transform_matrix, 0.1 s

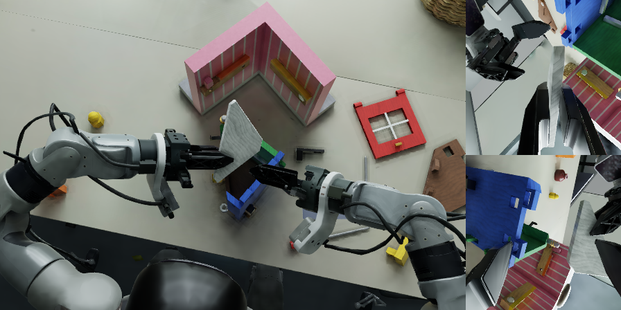R 244 -57 194, 15 84 -52, -5 53 85, 82. L 254 16 216, 26 -88 -39, 56 47 -69, 8. Camera 77 -32 936, 25 5 -97, 20 -98 0
right matrix: -0.988 -0.054 0.146 0.244 0.096 0.530 0.843 -0.057 -0.123 0.846 -0.518 0.194; gripper: 0.082
left matrix: -0.788 0.556 0.265 0.254 0.034 0.468 -0.883 0.016 -0.615 -0.687 -0.388 0.216; gripper: 0.008

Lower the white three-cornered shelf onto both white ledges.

right matrix: -0.987 -0.008 0.159 0.240 0.142 0.411 0.901 -0.067 -0.072 0.912 -0.405 0.163; gripper: 0.083
left matrix: -0.856 0.450 0.254 0.257 -0.069 0.388 -0.919 0.008 -0.512 -0.804 -0.301 0.209; gripper: 0.000
